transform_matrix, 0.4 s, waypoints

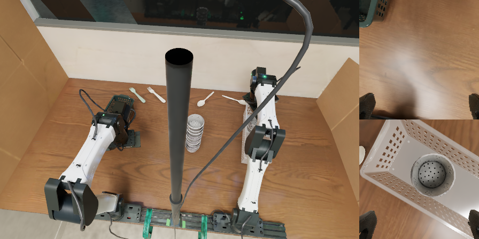R 489 -336 173, 17 -28 -94, -91 -41 -4, 91. L 239 244 177, 15 5 -99, 23 -97 -1, 92. Camera -112 -8 930, 56 4 -83, 9 -100 2
right matrix: 0.376 -0.911 0.168 0.489 -0.867 -0.410 -0.282 -0.336 0.326 -0.039 -0.945 0.173; gripper: 0.091
left matrix: 0.961 0.229 0.153 0.239 0.224 -0.973 0.048 0.244 0.159 -0.012 -0.987 0.177; gripper: 0.092

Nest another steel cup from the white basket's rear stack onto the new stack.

right matrix: 0.314 -0.941 0.123 0.490 -0.893 -0.337 -0.298 -0.374 0.322 -0.016 -0.946 0.135; gripper: 0.092
left matrix: 0.961 0.229 0.153 0.239 0.224 -0.973 0.048 0.244 0.160 -0.012 -0.987 0.177
